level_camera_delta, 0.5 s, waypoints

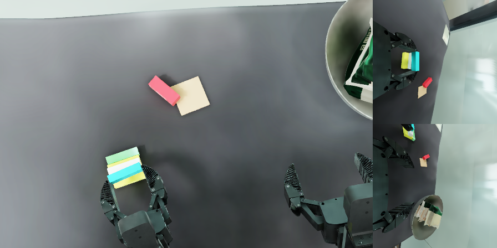R 234 1005 127, -13 58 80, 98 -2 18, 105. L -114 1135 104, -32 50 80, 92 -4 40, 66. Camera 1215, 0 98 18, 100 0 0

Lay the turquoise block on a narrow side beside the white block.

L502509488511508510490
